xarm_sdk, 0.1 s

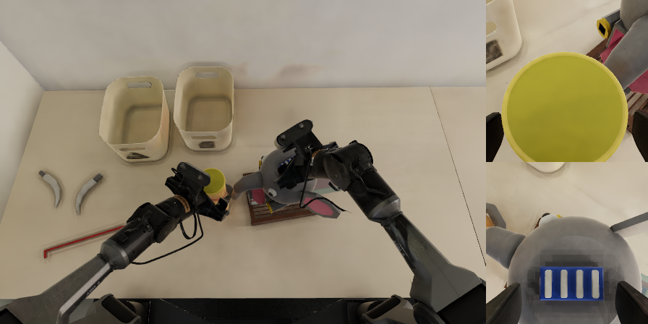R 323 -100 246, 38 27 -88, 57 -82 0, 68. L 290 100 180, 57 -37 -73, -54 -84 1, 95. Camera 21 8 915, 42 1 -91, 0 -100 -1
right.set_servo_cartesian([322.7, -99.8, 246.1, -179.8, -28.0, 34.8])
right.set_gripper_position(603)
left.set_servo_cartesian([289.7, 100.0, 180.2, 179.5, -43.3, -32.4])
left.set_gripper_position(850)

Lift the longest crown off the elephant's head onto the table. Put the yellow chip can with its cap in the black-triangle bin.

right.set_servo_cartesian([327.2, -98.6, 238.2, -180.0, -28.3, 34.0])
right.set_gripper_position(592)
left.set_servo_cartesian([297.4, 97.4, 175.9, 180.1, -44.6, -33.2])
